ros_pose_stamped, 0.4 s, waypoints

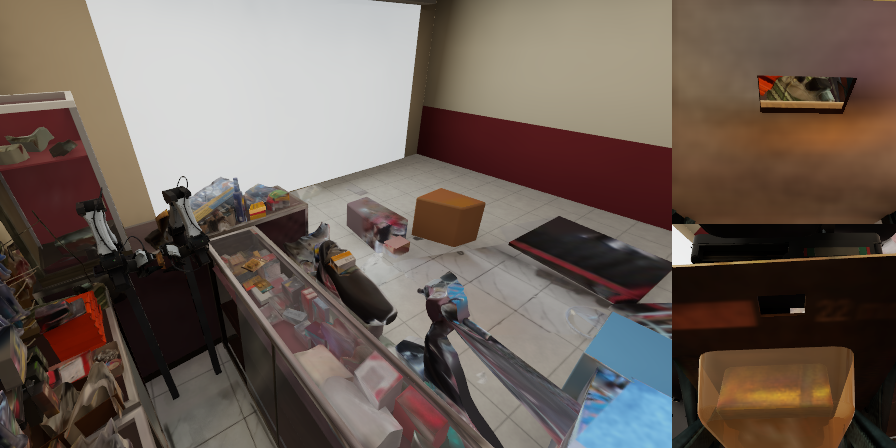R 212 4 243, -18 93 -31, 80 -4 -60, 58. L 206 26 226, -29 -90 -34, -79 3 61, 91. Camera 1678 -72 1142, -68 53 -50, 62 79 0
right_pose: {position: {x: 0.2125, y: 0.0042, z: 0.2428}, orientation: {x: -0.693, y: -0.419, z: -0.200, w: 0.551}}
right_gripper: {position: 0.0579}
left_pose: {position: {x: 0.2063, y: 0.0258, z: 0.2259}, orientation: {x: 0.679, y: -0.455, z: 0.156, w: 0.555}}
left_gripper: {position: 0.0909}

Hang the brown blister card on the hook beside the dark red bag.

right_pose: {position: {x: 0.2139, y: 0.0044, z: 0.2441}, orientation: {x: -0.689, y: -0.423, z: -0.211, w: 0.550}}
right_gripper: {position: 0.0176}
left_pose: {position: {x: 0.2054, y: 0.0259, z: 0.2245}, orientation: {x: 0.679, y: -0.456, z: 0.150, w: 0.556}}
left_gripper: {position: 0.0982}
